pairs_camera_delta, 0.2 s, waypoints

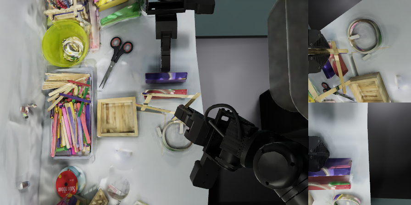R 33 -104 966, 2 70 72, 2 72 -70, 0. L 79 23 852, -24 -27 93, -90 -29 -32, 11. Camera 946, 0 -19 -98

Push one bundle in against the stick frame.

R: rotation rx=+0.0 ry=+0.0 rz=+0.0 | L: position x=+2 y=-47 z=-4 rotation rx=+13.1 ry=+4.6 rz=-9.5 grip=-11
